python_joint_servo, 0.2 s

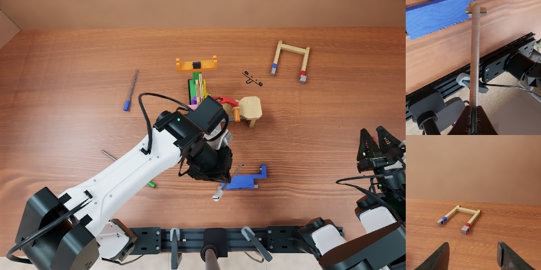R joints -61 71 13 53 -69 -4, 256 -391 202, 99 13 -4, 13 -99 -1, 41. L joints -42 91 67 -59 41 -34, 152 -30 159, -37 -55 -75, -3 -80 60, 6. Camera 62 30 787, 31 0 -95, -1 -100 0
right.servo_j([-1.072, 1.231, 0.223, 0.919, -1.207, -0.072])
right.gripper.move(0.041)
left.servo_j([-0.736, 1.594, 1.169, -1.029, 0.710, -0.600])
left.gripper.move(0.006)

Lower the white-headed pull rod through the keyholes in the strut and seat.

right.gripper.move(0.042)
left.servo_j([-0.661, 1.542, 1.122, -1.083, 0.822, -0.730])
left.gripper.move(0.000)
